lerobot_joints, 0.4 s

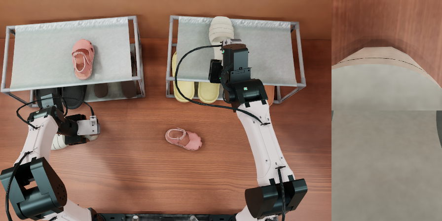R joints 11 111 106 -44 9 9, 519 -180 242, 67 -3 -74, -4 -100 0, 57. L joints 18 111 73 -54 14 102, 329 317 38, 4 -26 -97, -99 -12 0, 59. Camera 152 6 969, 28 0 -96, 1 -100 0
{"right_j1.pos": 11.1, "right_j2.pos": 110.8, "right_j3.pos": 106.2, "right_j4.pos": -43.6, "right_j5.pos": 9.3, "right_j6.pos": 9.3, "right_grip.pos": 61, "left_j1.pos": 18.0, "left_j2.pos": 111.1, "left_j3.pos": 72.6, "left_j4.pos": -54.5, "left_j5.pos": 14.3, "left_j6.pos": 102.4, "left_grip.pos": 63}

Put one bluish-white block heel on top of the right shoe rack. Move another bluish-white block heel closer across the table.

{"right_j1.pos": 10.6, "right_j2.pos": 110.9, "right_j3.pos": 103.7, "right_j4.pos": -42.7, "right_j5.pos": 8.2, "right_j6.pos": 9.1, "right_grip.pos": 42, "left_j1.pos": 18.0, "left_j2.pos": 111.1, "left_j3.pos": 72.6, "left_j4.pos": -54.5, "left_j5.pos": 14.3, "left_j6.pos": 102.4, "left_grip.pos": 42}
